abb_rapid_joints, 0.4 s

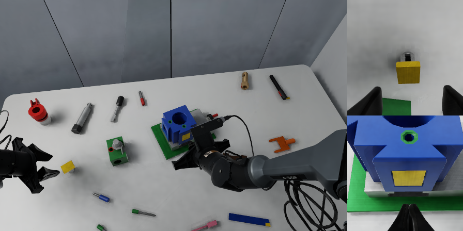R joints 53 112 -43 68 -28 -38, 316 -48 68, 68 19 -71, 28 -96 0, 0. L joints 29 104 -49 -43 46 -57, 306 351 79, 23 -40 -88, 89 46 2, 52. Camera 10 48 710, 55 -8 -83, -14 -99 0
T_ROB_R: MoveAbsJ [53.3,112.4,-43.4,67.9,-28.4,-38.1], vmax, fine, tool0;
T_ROB_R: g_MoveTo 0.0;
T_ROB_L: MoveAbsJ [28.7,104.4,-48.8,-42.7,45.6,-56.9], vmax, fine, tool0;
T_ROB_L: g_MoveTo 52.3;

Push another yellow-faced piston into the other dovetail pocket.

T_ROB_L: MoveAbsJ [28.5,105.3,-49.8,-44.4,47.4,-58.0], vmax, fine, tool0;
T_ROB_L: g_MoveTo 51.8;
